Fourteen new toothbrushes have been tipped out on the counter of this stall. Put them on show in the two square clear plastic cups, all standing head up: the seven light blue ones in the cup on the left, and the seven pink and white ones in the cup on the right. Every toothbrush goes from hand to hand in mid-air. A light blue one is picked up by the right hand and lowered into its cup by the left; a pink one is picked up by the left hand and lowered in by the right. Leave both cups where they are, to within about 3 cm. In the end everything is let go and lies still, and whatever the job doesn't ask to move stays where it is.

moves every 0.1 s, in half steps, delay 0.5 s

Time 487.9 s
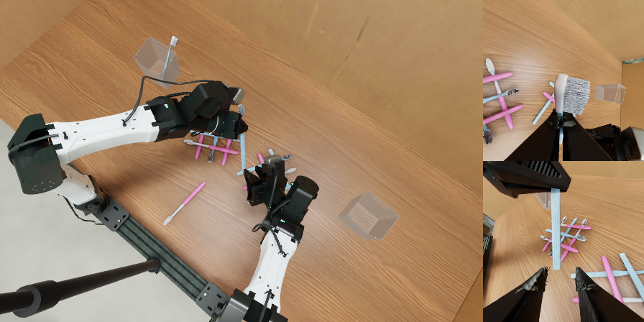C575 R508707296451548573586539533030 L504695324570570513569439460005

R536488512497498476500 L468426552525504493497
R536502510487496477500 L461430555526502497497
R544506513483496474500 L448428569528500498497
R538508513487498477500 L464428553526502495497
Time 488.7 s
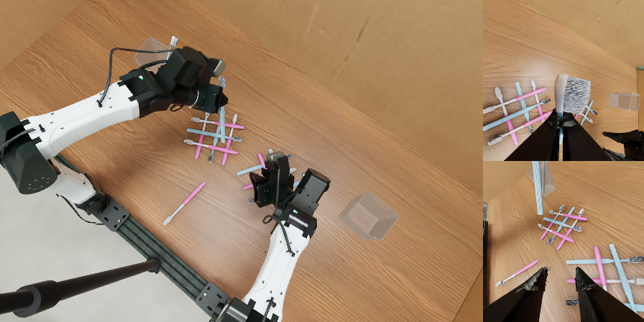C575 R512703294453562563588533534030 L491687340564573524574450454005

R527516519485494478500 L460436551528502498497
R524518517479494478500 L455436556528502500497
R527522523475494477500 L442432570531500502497
R520518518483496480500 L458438554526502499497
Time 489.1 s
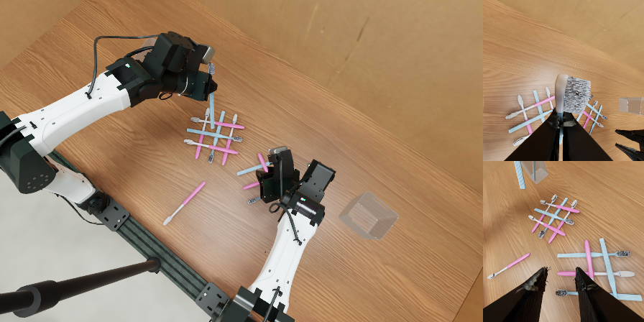C575 R517705295457571555590529533030 L484684348561573530576457451005

R522518517483494478500 L458444552526502501497
R522520515479494478500 L455446554527502503497
R525524521475494475500 L444442568529500504497
R520520516481496480500 L458450552523502503497
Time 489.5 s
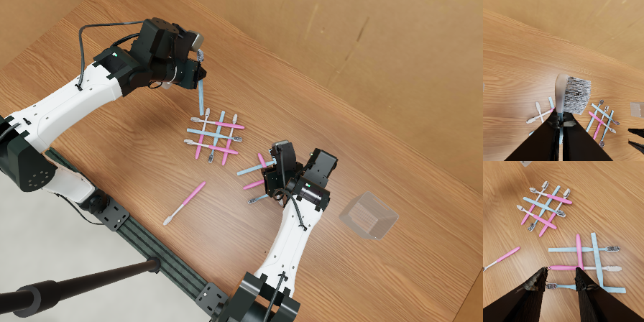C575 R521707297462580547591524533030 L476681357558573536578463449005

R522522513481496478500 L460456551523504503497
R524522513479494478500 L457460558523502505497
R524528517475494475500 L447460571525502507497
R518524514481494480500 L463466555521502503497
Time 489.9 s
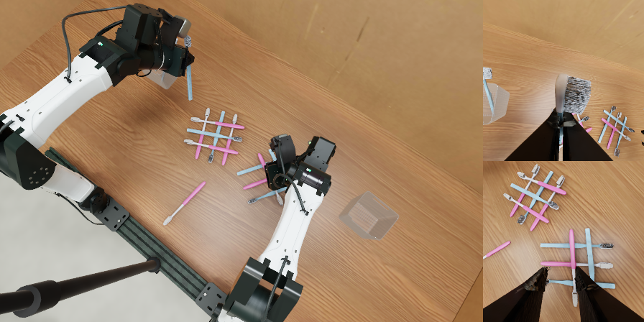C575 R523710300469588536592519533030 L467677367555570545580472447005

R519524510479494478500 L463468555521504505497
R519524510477494479500 L459464560523504505497
R522530513475494475500 L449458573527502507497
R517526510481496480500 L463462555523502503497
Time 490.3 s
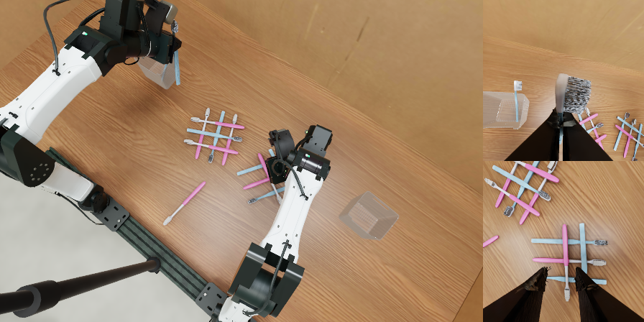C575 R526712301474593527593516534030 L460673374552568551581479445005

R517526506481496478500 L464480553523504503497
R517524504479496478500 L461496557523504505497
R515530506477494477500 L449512561523502507497
R515532506475494477500 L461550539513502508497
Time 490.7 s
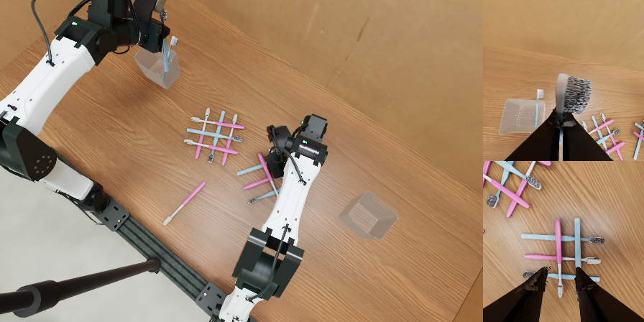C575 R528716303482597515593511536030 L451672384548566558583488446005

R514530502477496479500 L476580517505504505497
R514528502479496478500 L487598506499506504497
R512518500486498482500 L490570501
R510520503488500485500 L496568497
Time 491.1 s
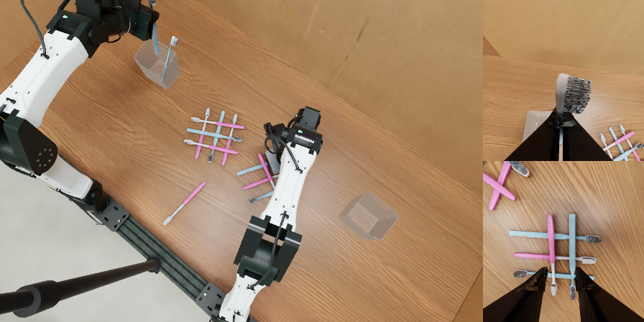C575 R529719304489599507592508538030 L446669392546560566584496445005

R508522501490500487500 L501566496499502496497
R508528499488500487500 L505580491
R506522497491500489500 L503564492
R504522499493502491500 L503558492
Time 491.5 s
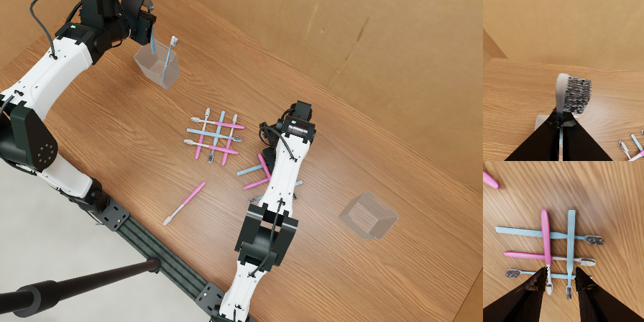C575 R530724305497600495591505541030 L442682395544560567584501445005

R504520499495502493500 L501546496
R504524499495502495500 L501550494
R501524496493502495500 L503546494
R499526492491502495500 L503538494
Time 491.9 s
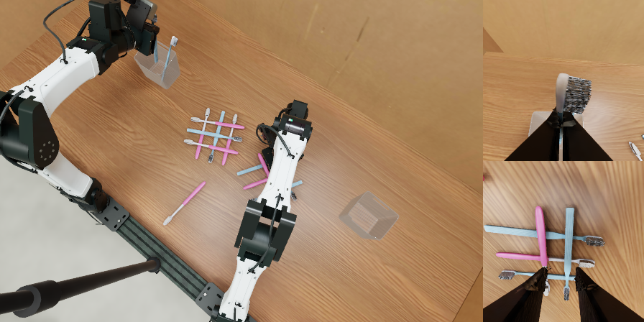C575 R530727304500600492591503542030 L442693395544560567584501445005

R499526490491502495500 L503530496
R499526490491502495500 L503528496
R498526488490502497500 L503528496
R498524488490502497500 L503526496
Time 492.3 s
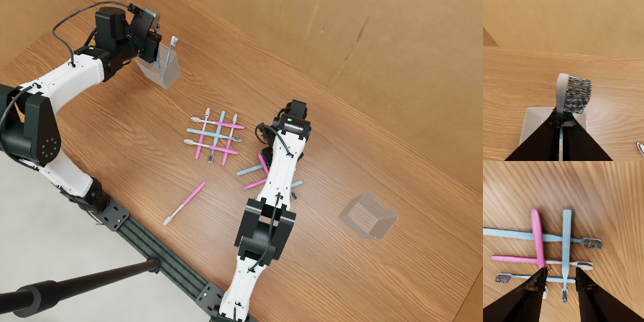C575 R531727306501600493591502542030 L441699394544559568584501445005

R498524488492502497500 L503524496
R499520490492502497500 L503524496
R499518490491502495500 L503518496
R499518490491502495500 L503514496
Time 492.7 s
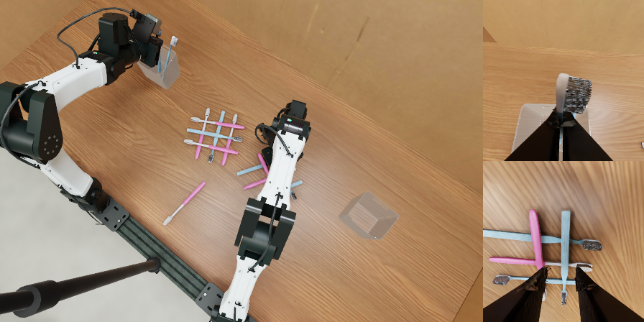C575 R531728306502600494591501542030 L441703394544559568584501445005

R499518490492502497500 L505508495
R499518490492502497500 L505510495
R499518490492502497500 L505510493
R499518490492502497500 L505508495
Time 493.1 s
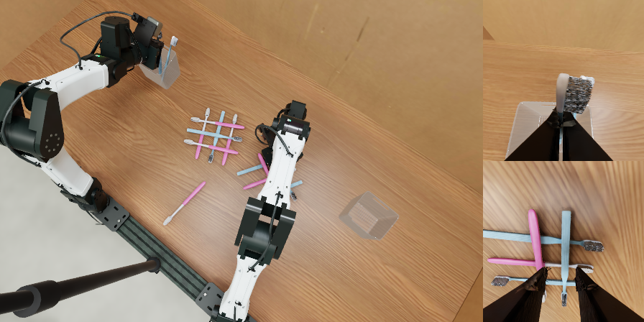C575 R531729306501600493591502542030 L441706394544559568584501445005

R497518490492502497500 L505506495
R499518490492502497500 L506506497
R499514490494502497500 L506506497
R499512492494502497500 L506506497
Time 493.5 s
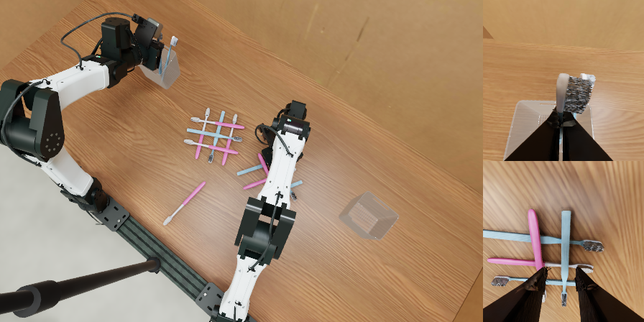C575 R531729306502600493591501542030 L441706394544559568584501445005

R499510492494502497500 L506506497
R499510492494502497500 L506506497
R499510492494500497500 L505506495
R499510494494500497500 L505504495
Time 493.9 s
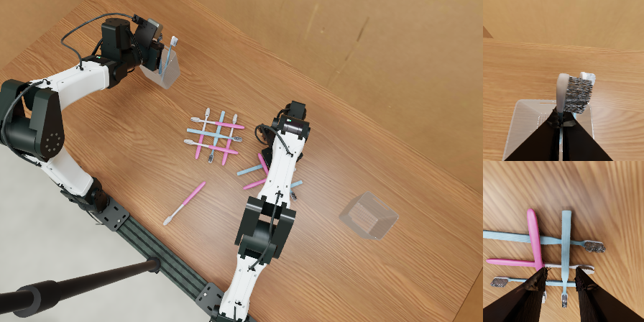C575 R531729305502600492591502541030 L441706394544560567584501445005

R499510494496500497500 L504502498
R497510494 L504500498
R497510492494500497500 L504500498
R497510492494500497500 L504500498
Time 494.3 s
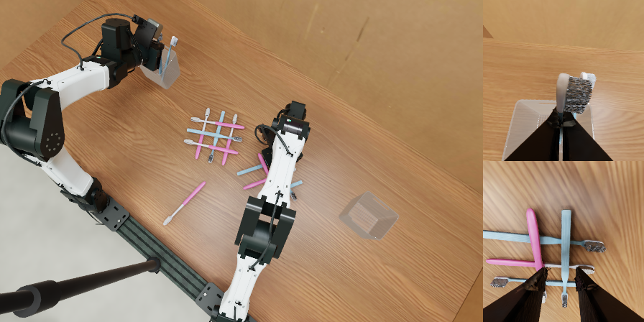C575 R531729305502600492591502541030 L441707394544559568584500445005

R499508494496500497500 L504500498
R499508494 L504500498
R499508494496502497500
R499508494496502497500
R499508494496502497500
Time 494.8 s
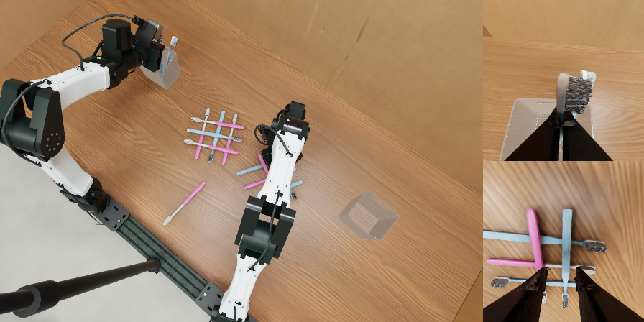C575 R531730305502600492591502541030 L442707393544559567584500445005

R499508494
R499508494
R499508494
R499508494
R499508494
R499506496
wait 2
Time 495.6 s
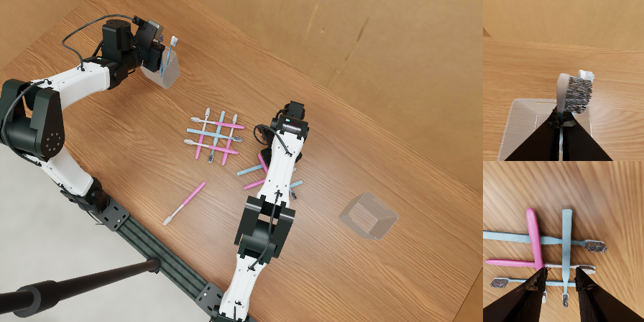C575 R531730305503600491591501541030 L442707393545559567583499445005

hold
R498506502
R497514504
R497524506
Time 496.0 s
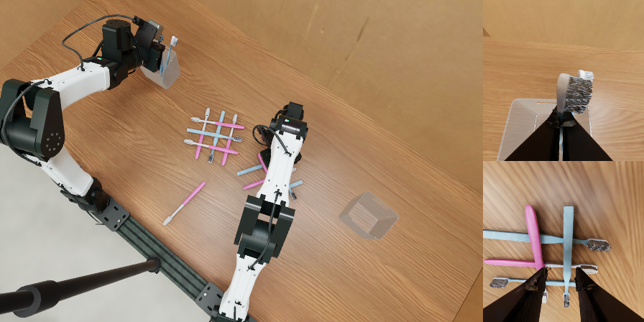C575 R531731304503599490592501540030 L442707393545559567583499445005

R497528504
R496526502
R498518502
R498514502500502500500
R500514502
R500518502
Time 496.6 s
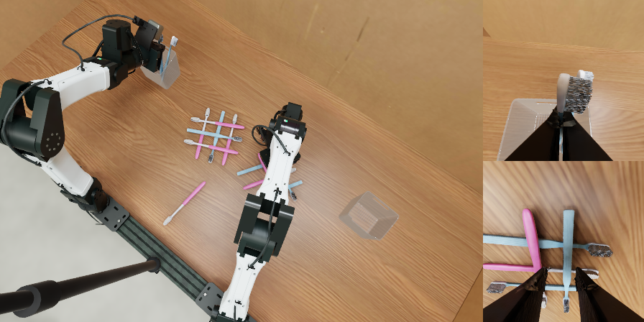C575 R530734305504599490591501541030 L442707393545559567583499445005

R500516500
R500512500
R500510500
R500506502
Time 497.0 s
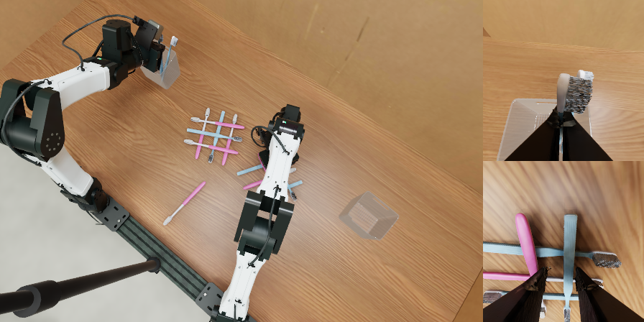C575 R530737305503599489592501540030 L442707393545559567583499445005

R500506502
R500506502
R500506502
R500506502
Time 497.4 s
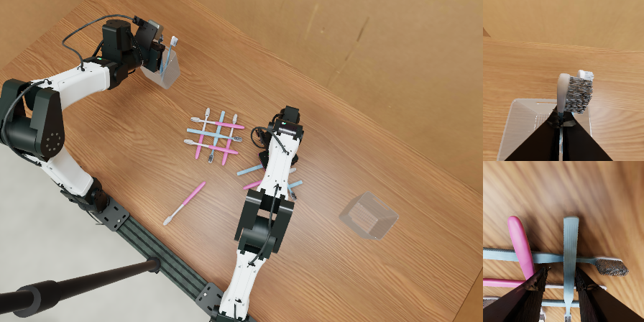C575 R530739305503599489592501540030 L442707393545559567583499445005

R500506502
R500506500
R500506500
R500504500500500502470
R500500500500500502470
R496500497499500504490
R496500497499500504490
R496500497499500504490
R498498496
R500470502502500502490 L500498502
